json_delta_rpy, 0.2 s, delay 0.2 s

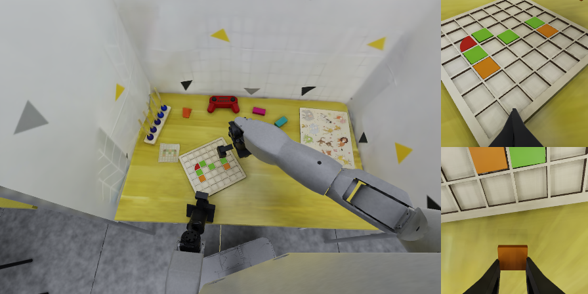R 506 -169 51, -4 -15 -99, 100 -2 -4, 24. L 390 37 23, 75 -43 -51, -50 -87 -1, 0. Base. Head -17 64. Camera 178 37 886, 42 -13 -90, -31 -95 -1

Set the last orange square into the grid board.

{"right": {"position": {"x": 0.1, "y": 31.1, "z": 3.7}, "rotation": {"roll": -0.1, "pitch": 0.5, "yaw": 2.0}, "grip": 0.25}}
